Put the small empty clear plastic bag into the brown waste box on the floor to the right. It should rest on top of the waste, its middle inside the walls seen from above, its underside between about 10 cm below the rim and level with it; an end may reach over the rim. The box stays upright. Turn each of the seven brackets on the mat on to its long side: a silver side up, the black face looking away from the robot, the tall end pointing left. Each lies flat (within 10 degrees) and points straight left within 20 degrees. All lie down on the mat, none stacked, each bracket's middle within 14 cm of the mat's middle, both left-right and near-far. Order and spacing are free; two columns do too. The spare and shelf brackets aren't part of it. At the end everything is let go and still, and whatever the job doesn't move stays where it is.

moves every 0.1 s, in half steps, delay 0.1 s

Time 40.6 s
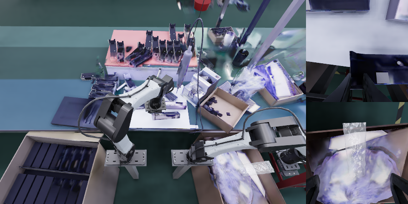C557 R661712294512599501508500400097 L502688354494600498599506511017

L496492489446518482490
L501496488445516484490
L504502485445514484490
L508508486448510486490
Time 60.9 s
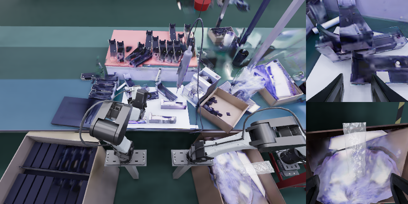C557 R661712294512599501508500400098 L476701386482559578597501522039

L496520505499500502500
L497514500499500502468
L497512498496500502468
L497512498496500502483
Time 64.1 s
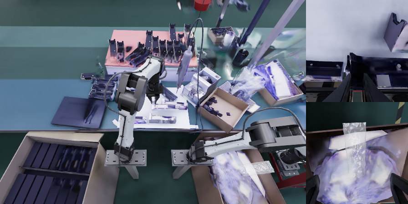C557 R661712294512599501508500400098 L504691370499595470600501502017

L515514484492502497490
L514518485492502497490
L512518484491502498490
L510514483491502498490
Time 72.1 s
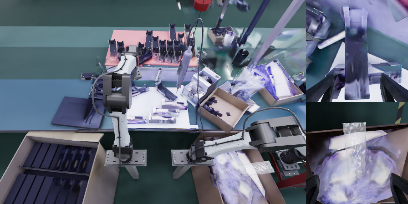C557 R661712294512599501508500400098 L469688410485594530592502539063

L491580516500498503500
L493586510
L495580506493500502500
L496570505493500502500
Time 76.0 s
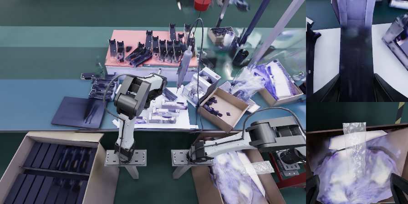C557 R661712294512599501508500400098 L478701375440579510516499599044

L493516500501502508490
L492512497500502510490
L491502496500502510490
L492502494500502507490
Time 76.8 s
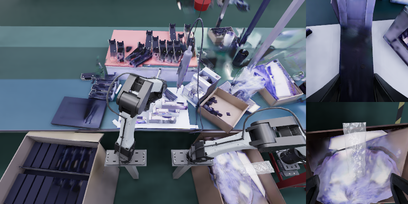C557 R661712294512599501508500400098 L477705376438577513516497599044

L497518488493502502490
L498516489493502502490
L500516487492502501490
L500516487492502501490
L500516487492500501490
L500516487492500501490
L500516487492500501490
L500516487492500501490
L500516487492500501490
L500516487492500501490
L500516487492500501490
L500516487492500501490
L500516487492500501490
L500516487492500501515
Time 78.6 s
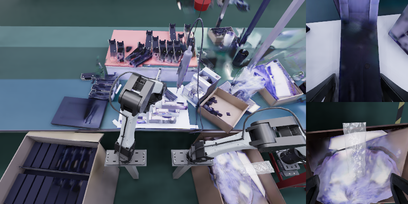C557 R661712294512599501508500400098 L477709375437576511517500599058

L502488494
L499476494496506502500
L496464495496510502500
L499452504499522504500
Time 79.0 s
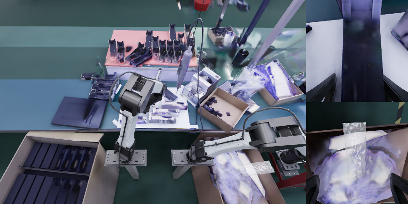C557 R661712294512599501508500400098 L477709375437577510517502598058

L500444513502534504500
L500442513502546507500
L499444514504554508500
L498444519507558510500
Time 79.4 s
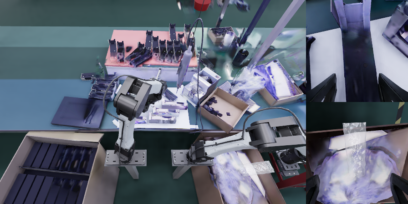C557 R661712294512599501508500400098 L477701374440577521537503593058

L499444524510560510500
L500444527510562510500
L500446527512562511500
L494448525513564510500
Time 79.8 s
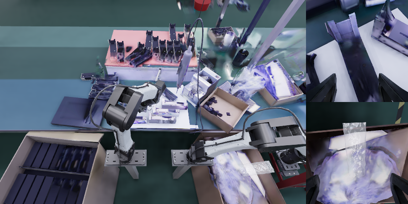C557 R661712294512599501508500400098 L476695373447577536559503581058

L488450523514562508500
L484454521515562506500
L483458522515562504500
L481466518515564504500
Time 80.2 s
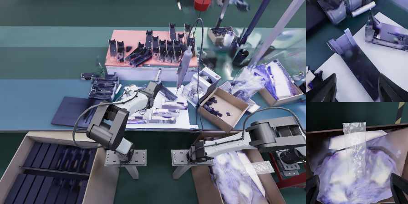C557 R661712294512599501508500400098 L472690371457574551579504561058

L480468520515566504500
L482470521516568502500
L486470522517570500500
L489472522520572500482
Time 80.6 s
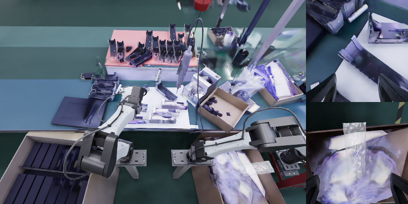C557 R661712294512599501508500400098 L464690369471574561592503540058

L493472522520572500482
L505470526520560500490
L511468528522560501500
L510468527523558502500
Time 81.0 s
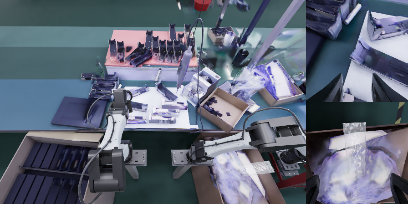C557 R661712294512599501508500400098 L459690367488574566599501517040

L503468522524552501500
L502466524526546502500
L508464526526544502500
L504466525525540504500
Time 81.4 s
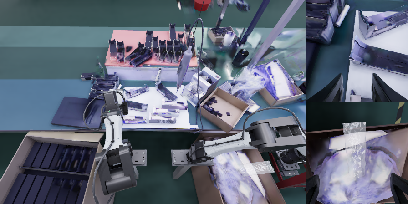C557 R661712294512599501508500400098 L457690367501573569600498500040

L499468524523536502500
L498468526522530504500
L502464527522524504500
L506460529522518507500
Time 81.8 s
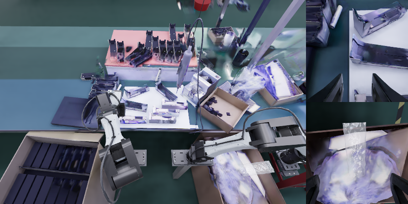C557 R661712294512599501508500400098 L456691366510572569599496489040

L503460530521514506500
L498460529521510506500
L498460529519508504500
L495462526518506506500
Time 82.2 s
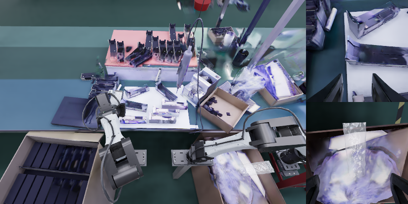C557 R661712294512599501508500400098 L457690367513570570599497485040

L493468522516502505500
L494482515510500503500
L497492508
L499496502
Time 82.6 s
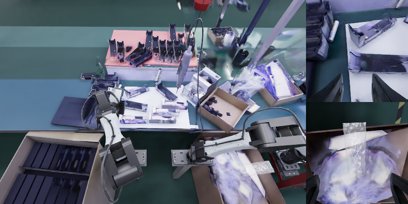C557 R661712294512599501508500400098 L457686370513565575599500483040

hold
hold
hold
L492508527508500503500
L487518555515500506500
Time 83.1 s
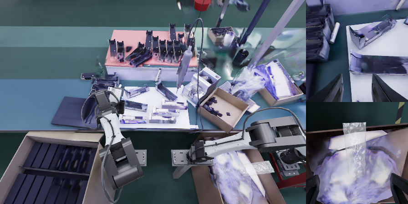C557 R661712294512599501508500400098 L456685371513564576599501483040

L487518550512500507500
L498546536505500504500
L506564519499502502500
L506566512496500499500
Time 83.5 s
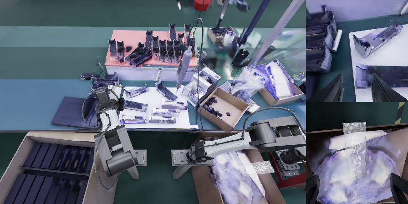C557 R661712294512599501508500400098 L456690378513561578598503481040

L506570499490498497500
L505558494491498498500
L503550490491498498500
L505546484488498499500
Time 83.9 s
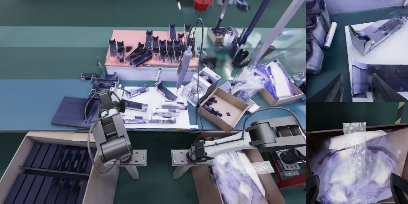C557 R661712294512599501508500400098 L456698379515564576598500480040

L504532485491498498466
L502526487493498500466
L504526485493498500484
L504526485492498501490
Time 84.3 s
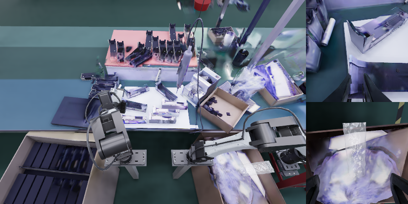C557 R661712294512599501508500400098 L456699379516564575598499480017

L504526485493498500490
L504526485492498501490
L506518472478498499490
L508510459464498498490
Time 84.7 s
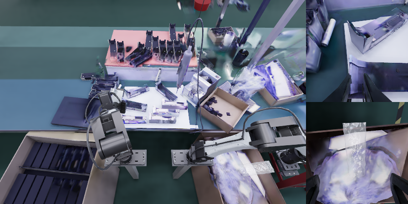C557 R661712294512599501508500400098 L456699379515563576598499481017

L507482453452496501490
L506454452445496504490
L506428462444498508490
L504414468444498511490
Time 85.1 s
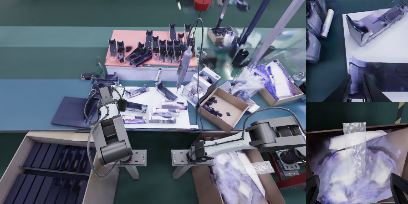C557 R661712294512599501508500400098 L457691376513578562598498482017

L508426469443490510490
L511446466440484507490
L516472459435478507490
L518480459436474505490
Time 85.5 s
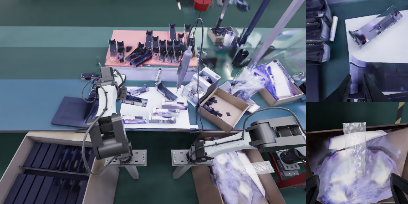C557 R661712294512599501508500400098 L459678378507589544599500484017

L520484463436472505490
L521486466439472505490
L521494468439472505490
L522500467440472503490
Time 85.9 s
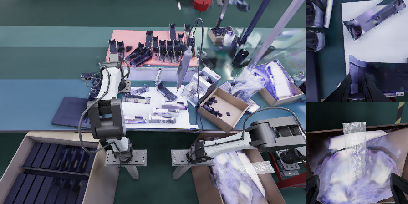C557 R661712294512599501508500400098 L463676379502598520600499494017

L522508467439474502490
L521512468439474502490
L517520470438474499490
L514524471438476499490
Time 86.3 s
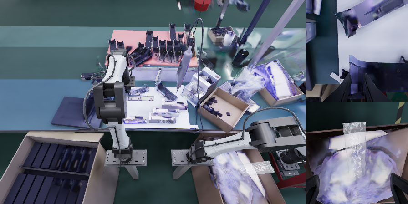C557 R661712294512599501508500400098 L467679381501600496600499505017

L512536471438476496490
L512544471438478493490
L512528464450484493490
L508522463460486493490
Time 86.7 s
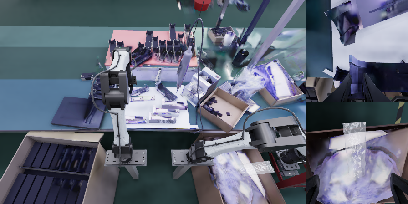C557 R661712294512599501508500400098 L468689384503597474599500514017

L506512462469490494490
L504510471472490494490
L502516474474492495490
L500512473474492495490
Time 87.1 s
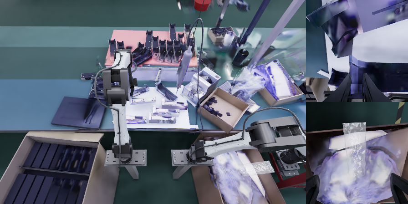C557 R661712294512599501508500400098 L469694384505595468599500517017

L501506468478494496490
L503502470481494496490
L503502470481494496490
L501506468481496496490
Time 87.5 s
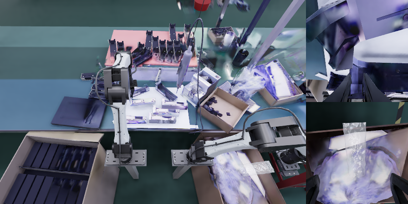C557 R661712294512599501508500400098 L469696384506594466598500518017

L501512466480496497490
L501508466480496497490
L502502464480496497490
L502498464480496497490
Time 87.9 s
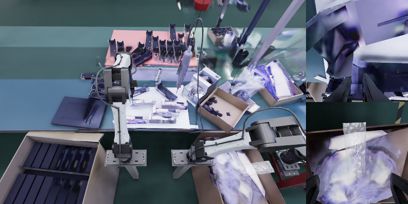C557 R661712294512599501508500400098 L469698384506594466598500518017

L502496464480496497490
L502496464480496497490
L500496463480496497490
L502494464480496497490
L501490466482498497490
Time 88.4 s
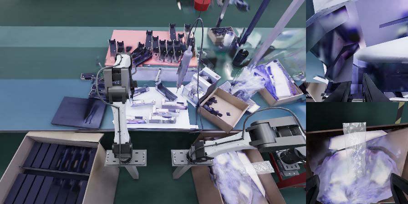C557 R661712294512599501508500400098 L468699383507593464598500519017

L502490471487498498490
L503492480491500498490
L501494488
L501494496
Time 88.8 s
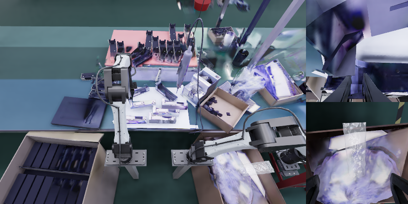C557 R661712294512599501508500400098 L469698380508590458598500520017

L500496500
hold
hold
hold
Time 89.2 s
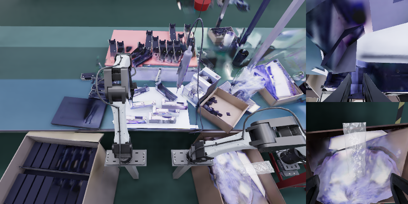C557 R661712294512599501508500400098 L469698380508590457598500520017

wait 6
L500498503502500501524
L500500503502500501524
L500500503502500501517
L499500504
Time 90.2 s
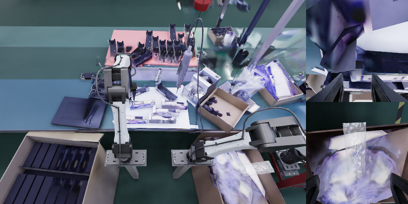C557 R661712294512599501508500400098 L469698379508590457598500520039

L499500504
L499500504
L498500513510498503500
L497500520519496504500
L496496529532494507500
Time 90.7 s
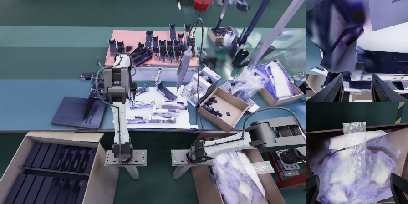C557 R661712294512599501508500400098 L469698380508591459598500520039

L495490534543492509500
L494482535550490513500
L491480538556490515500
L491480538557490517500
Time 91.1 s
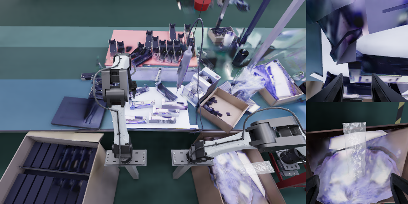C557 R661712294512599501508500400098 L469695382507597477597499525039

L491480538558490519500
L491480543560488520500
L488478543560488520500
L485476546562486521500
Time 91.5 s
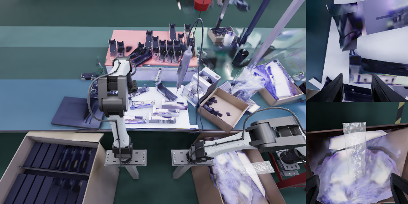C557 R661712294512599501508500400098 L469692383501600500596499528039

L485476546563486522500
L485474546563486522500
L484472548563486522500
L482470551566486522500
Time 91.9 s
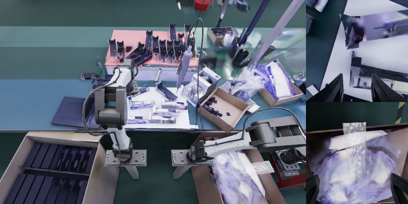C557 R661712294512599501508500400098 L468690383492597523595500532039

L481468553568484523500
L482466551568484523500
L482462551569484524500
L482460551569482524500
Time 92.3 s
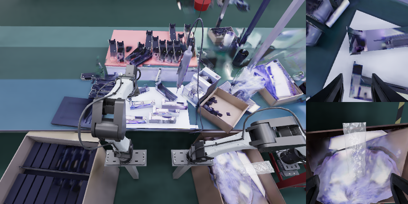C557 R661712294512599501508500400098 L467689385482587545593501536039

L481458548572482524500
L483462542562484521500
L486464535554486518500
L490466530546488515500
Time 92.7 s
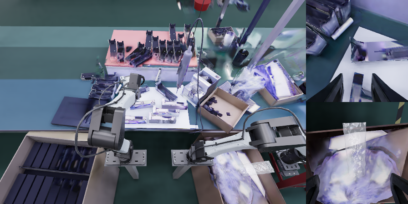C557 R661712294512599501508500400098 L466689387472574561592503539039

L492472521542490511500
L494476515539490512500
L492472517534490508500
L493468520529492504500
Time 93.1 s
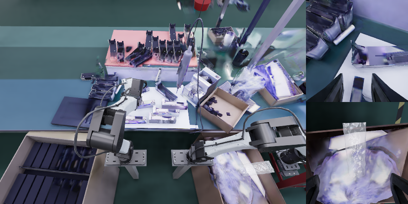C557 R661712294512599501508500400098 L467690386468567567591504540039

L490466523526492502500
L491470518522494501500
L492476514519494502500
L492478511518494503500
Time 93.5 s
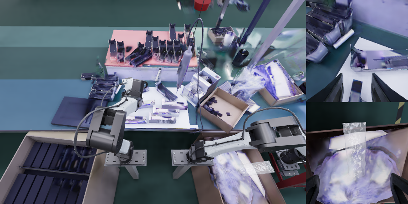C557 R661712294512599501508500400098 L466689387467564570591502541039

L493480512516494502500
L496482512513496500500
L500486510510498500500
L501492506
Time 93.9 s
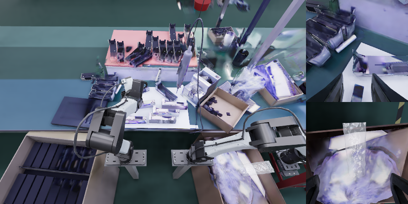C557 R661712294512599501508500400098 L465686389464559572590501544039

hold
hold
L501502498
L502504497
